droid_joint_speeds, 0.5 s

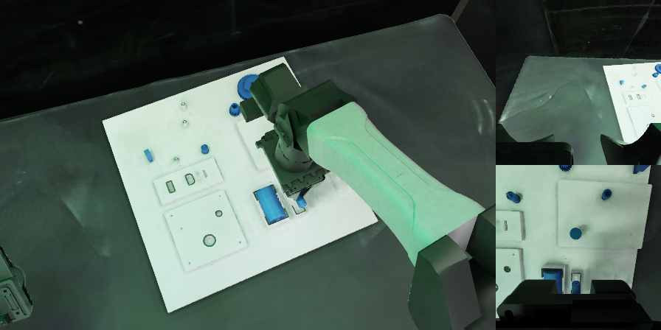R joints 12 121 101 -62 2 5, 392 -169 59, 16 0 -99, 12 -99 2, 11. L joints 1 72 72 -41 0 0, 340 254 222, 76 1 -66, 1 -100 0, 73. Camera 157 -8 767, 40 -13 -91, -31 -95 0

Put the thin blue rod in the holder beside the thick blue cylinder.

[0.00, 0.01, 0.01, -0.01, 0.00, 0.00, 1.00, 0.00, 0.00, 0.00, 0.00, 0.00, 0.00, 0.01]
